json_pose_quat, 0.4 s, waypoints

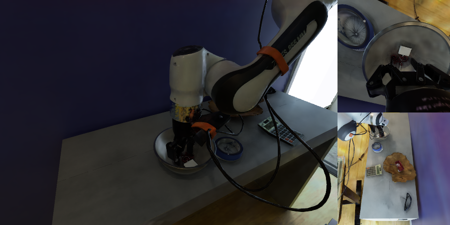R 452 527 18, 0 -1 -100, -29 96 0, 66. Camera 138 763 436, 74 -43 -53, -51 -86 -2
{"arm": {"position": [0.452, 0.527, 0.018], "rotation": [0.003, 0.148, -0.989, 0.003], "gripper": 0.066}}

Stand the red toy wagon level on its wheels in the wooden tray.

{"arm": {"position": [0.457, 0.510, 0.125], "rotation": [0.003, 0.175, -0.985, 0.002]}}
